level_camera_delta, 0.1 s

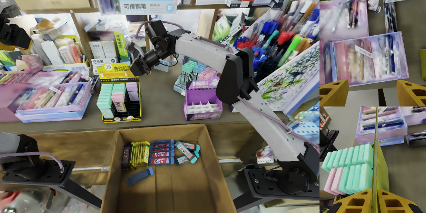R -131 322 506, -87 46 -19, -9 22 97, 3. L -452 184 444, 1 88 48, 100 1 -4, 51. Camera 492, -1 72 69, 100 2 0

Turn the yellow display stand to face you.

R502512500496499500498 L500500500500500500501
